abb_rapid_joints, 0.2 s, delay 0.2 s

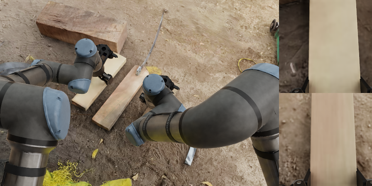R joints -53 -136 -104 -25 75 69, 620 -179 27, 22 -16 -96, -54 -84 1, 68. L joints -102 -151 -71 -33 85 20, 780 67 27, 23 -13 -96, -54 -84 -1, 75. Camera -18 -7 1160, 54 -8 -84, -4 -100 7
T_ROB_R: MoveAbsJ [-53.2,-135.5,-104.2,-25.2,75.0,68.8], vmax, fine, tool0;
T_ROB_R: g_MoveTo 67.8;
T_ROB_L: MoveAbsJ [-101.7,-151.2,-70.6,-33.3,85.3,20.3], vmax, fine, tool0;
T_ROB_L: g_MoveTo 74.7;

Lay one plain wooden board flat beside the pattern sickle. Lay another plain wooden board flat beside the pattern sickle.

T_ROB_R: MoveAbsJ [-53.4,-136.2,-104.0,-24.5,74.8,68.6], vmax, fine, tool0;
T_ROB_R: g_MoveTo 27.5;
T_ROB_L: MoveAbsJ [-101.8,-152.0,-69.8,-33.3,85.4,20.3], vmax, fine, tool0;
T_ROB_L: g_MoveTo 34.5;
